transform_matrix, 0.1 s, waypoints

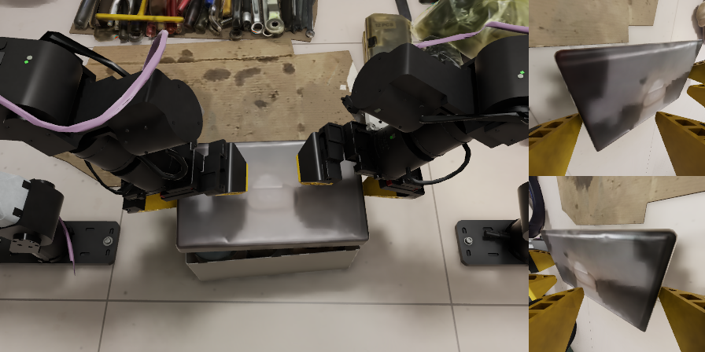R 26 -70 160, 2 57 -82, 12 -82 -56, 94. L 5 101 173, 7 -44 -90, -2 -90 44, 94. Camera -258 -6 707, 47 5 -88, 2 -100 -5
right matrix: 0.993 0.118 0.023 0.026 0.085 -0.819 0.567 -0.070 0.086 -0.561 -0.823 0.160; gripper: 0.094
left matrix: 0.997 -0.022 0.069 0.005 0.011 -0.899 -0.438 0.101 0.072 0.438 -0.896 0.173; gripper: 0.094

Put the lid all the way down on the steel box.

right matrix: 0.992 0.115 0.043 0.020 0.054 -0.725 0.687 -0.051 0.110 -0.679 -0.726 0.190
left matrix: 0.993 0.022 0.116 0.004 0.082 -0.836 -0.542 0.075 0.085 0.548 -0.832 0.195
